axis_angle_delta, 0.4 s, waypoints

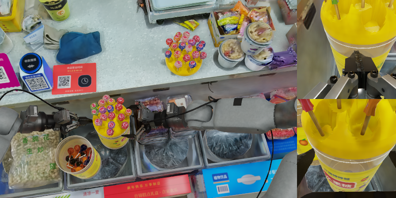R 428 104 -98, 19 88 -44, 98 -21 -1, 100. L 446 219 -85, 6 -83 -55, -100 -7 0, 0. Camera 105 51 925, 37 -5 -93, -14 -99 0

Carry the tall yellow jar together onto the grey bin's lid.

right position: 0.1 1.4 0.5; rotation: 0.76 -0.53 0.37 1.2
left position: -0.2 0.3 -0.4; rotation: -0.70 -0.04 -0.71 0.8
